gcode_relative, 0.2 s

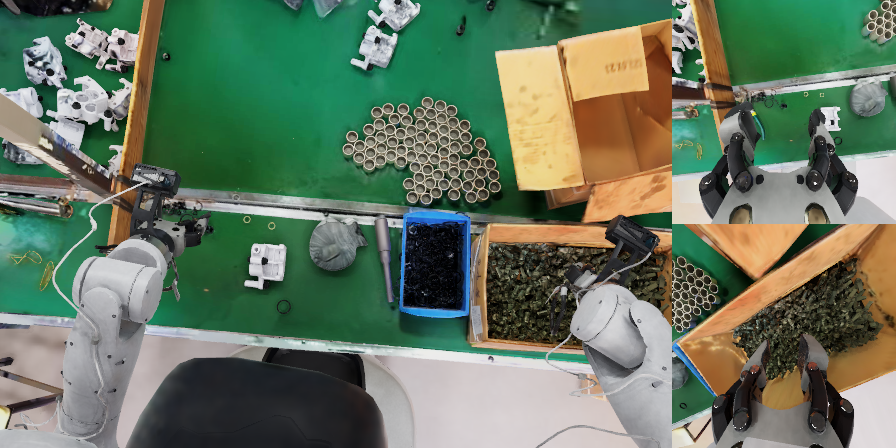R 375 -464 187, 43 -20 -88, -40 -92 1, 38. L 374 249 195, 61 -3 -79, -5 -100 0, 71. Camera 216 -45 1173, 18 3 -98, 15 -99 0

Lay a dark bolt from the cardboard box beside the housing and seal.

T1 G91 G1 X4.8 Y-27.5 Z-6.2 A0.1 B-0.1 C-4.7 S40.1
T2 G91 G1 X0.0 Y0.0 Z0.0 A0.0 B0.0 C0.0 S71.5
